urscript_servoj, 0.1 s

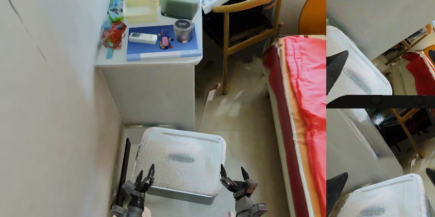R joints -83 77 23 131 42 -20 14, 493 -145 482, 97 21 -12, 12 -86 -50, 101. L joints 90 -76 -34 -130 -69 11 -12, 480 214 466, 98 -15 -9, -2 -60 80, 101. Camera -4 -4 1635, 56 12 -82, 7 -99 -10
servoj([-1.4416, 1.3479, 0.4054, 2.2922, 0.7305, -0.3536, 0.2496]) # right
rq_move(0) # right
servoj([1.5718, -1.3249, -0.6020, -2.2647, -1.1988, 0.1984, -0.2070]) # left
rq_move(0) # left

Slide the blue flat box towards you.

servoj([-1.2101, 1.3964, 0.3960, 2.2655, 0.8806, -0.4722, 0.3686]) # right
servoj([1.3914, -1.3394, -0.6334, -2.2556, -1.4403, 0.2312, -0.3705]) # left
